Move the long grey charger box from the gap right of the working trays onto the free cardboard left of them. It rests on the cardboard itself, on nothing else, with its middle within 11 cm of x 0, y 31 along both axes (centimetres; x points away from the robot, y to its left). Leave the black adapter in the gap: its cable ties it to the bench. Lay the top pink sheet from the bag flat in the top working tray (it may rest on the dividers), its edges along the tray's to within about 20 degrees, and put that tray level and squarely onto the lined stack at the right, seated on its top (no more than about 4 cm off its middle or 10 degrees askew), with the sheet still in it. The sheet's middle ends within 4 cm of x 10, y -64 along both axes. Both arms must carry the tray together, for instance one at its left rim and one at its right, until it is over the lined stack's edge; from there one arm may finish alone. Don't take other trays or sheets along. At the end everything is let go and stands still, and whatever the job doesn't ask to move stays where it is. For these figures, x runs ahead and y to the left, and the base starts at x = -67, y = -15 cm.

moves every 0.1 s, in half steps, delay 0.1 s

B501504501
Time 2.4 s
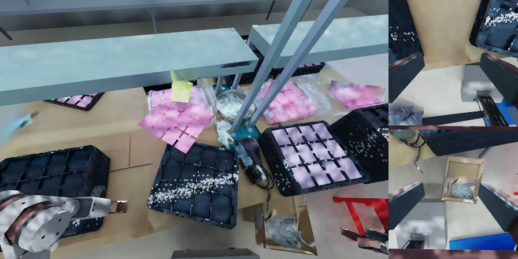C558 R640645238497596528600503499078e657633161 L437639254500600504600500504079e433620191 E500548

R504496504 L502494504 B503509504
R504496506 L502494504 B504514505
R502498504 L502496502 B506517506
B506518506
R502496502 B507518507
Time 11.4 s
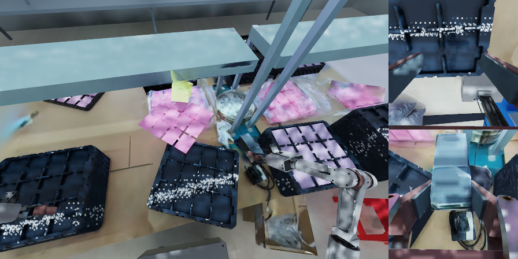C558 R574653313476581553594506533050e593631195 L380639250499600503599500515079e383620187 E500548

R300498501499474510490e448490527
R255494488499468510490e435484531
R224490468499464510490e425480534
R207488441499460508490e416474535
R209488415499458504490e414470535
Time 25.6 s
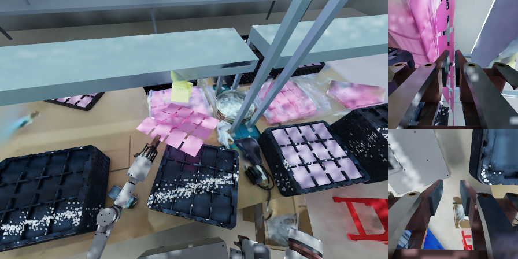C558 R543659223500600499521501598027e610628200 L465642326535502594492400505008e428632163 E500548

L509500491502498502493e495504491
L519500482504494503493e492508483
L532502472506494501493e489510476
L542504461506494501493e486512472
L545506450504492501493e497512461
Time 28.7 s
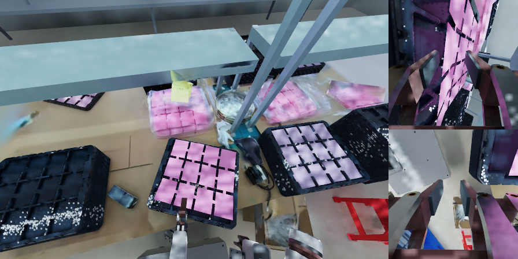C558 R543659223500600499521501598027e610628200 L496658259506552586497415552041e431636128 E500548

L498494486e475508519
L496498485
L499500490
L495480475500500500484
L490462456500500500484
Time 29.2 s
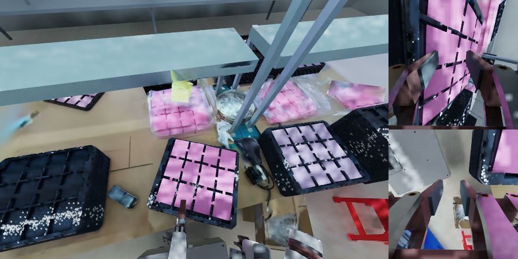C558 R543659223500600499521501598027e610628200 L495656257505555583497417556040e431637131 E500548

L494476471500500498490e488502488
L499498494e489502505
L500500500
hold
hold
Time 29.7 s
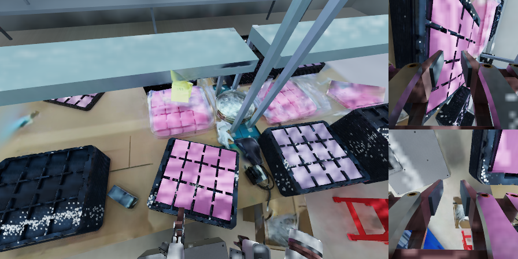C558 R543659223500600499521501598027e610628200 L494652252505555583496417555027e429637128 E500548

L501498504502500500500e500500502
L505492511506504503500e497500506
L509486519509508505500e490502511
L512480530515510506500e486504516
L517474537521514509500e479504521
L522470542522518513500e474506527
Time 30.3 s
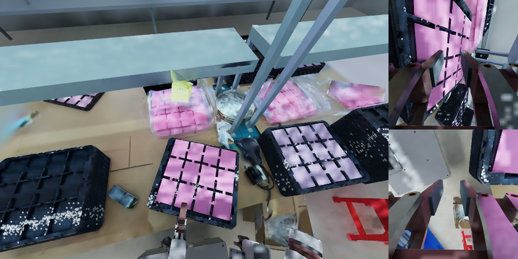C558 R543659223500600499521501598027e610628200 L497648257509547588503412547027e427638131 E500548

L528464544526522516500e471504532
L532458547532524517500e465504535
L536456545534528519500e460504539
L541456540535530521500e457502545
L544456534537532521500e455500548
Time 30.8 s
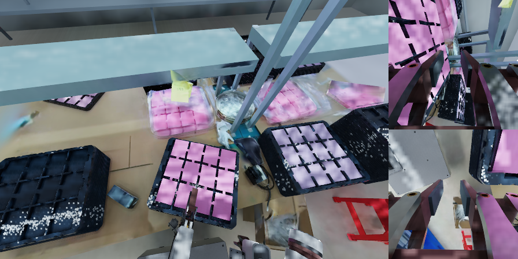C558 R543659223500600499521501598027e610628200 L506637269526523594525405517027e418639140 E500548

L547460527539534526500e453498550
L548464521541536528500e450494554
L547472513541536528500e448490557
L540482504540536530500e446488557
L537492495540540532500e444484557
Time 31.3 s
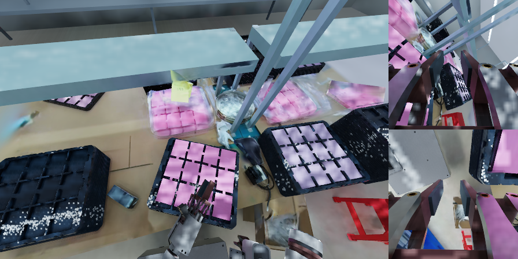C558 R543659223500600499521501598027e610628200 L520627273555498584545416468027e405637154 E500548

L528502488538540532500e444480557
L519516482538540534500e444476557
L507526479536540533500e444472557
L493536475534540533500e444468555
L481544475534540533500e444464555
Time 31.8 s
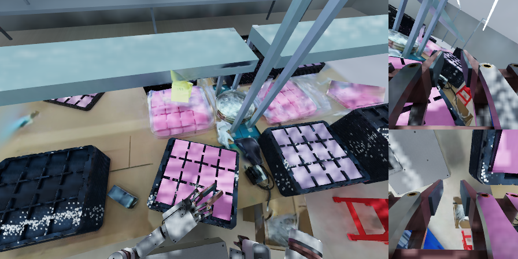C558 R543659223500600499521501598027e610628200 L526631268585494553544451425027e390631169 E500548

L465548477530538532500e446462551
L450552479526536532500e447460547
L439554477524536532500e449458545
L426550482520536531500e452458542
L417548484518534529500e454456538
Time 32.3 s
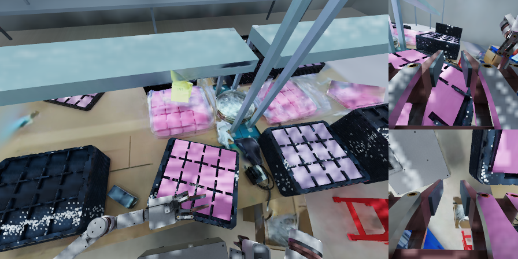C558 R543659223500600499521501598027e610628200 L514645259598512518520483403027e376621182 E500548

L413544486516530527500e457458532
L409538487513528524500e460458529
L408530491509526521500e464460525
L410524494507522521500e467462522
L416518494508518517500e469466518
